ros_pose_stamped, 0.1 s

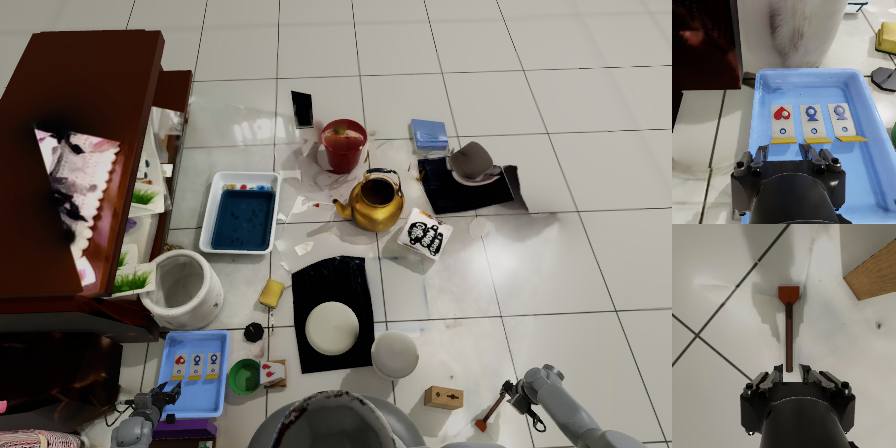R 194 -576 45, 0 0 -100, 73 68 0, 24. L 281 553 46, 57 0 -82, 0 -100 0, 47. Camera 66 -1 1542, 48 -2 -88, -4 -100 0
right_pose: {position: {x: 0.1936, y: -0.5759, z: 0.0453}, orientation: {x: -0.400, y: -0.917, z: -0.002, w: 0.000}}
right_gripper: {position: 0.0242}
left_pose: {position: {x: 0.2813, y: 0.5534, z: 0.0458}, orientation: {x: 0.955, y: 0.002, z: 0.297, w: 0.000}}
left_gripper: {position: 0.0466}

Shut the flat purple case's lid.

right_pose: {position: {x: 0.1936, y: -0.5760, z: 0.0453}, orientation: {x: -0.399, y: -0.917, z: -0.001, w: 0.000}}
left_pose: {position: {x: 0.2695, y: 0.5494, z: 0.0965}, orientation: {x: 0.952, y: -0.002, z: 0.306, w: 0.001}}
left_gripper: {position: 0.0451}
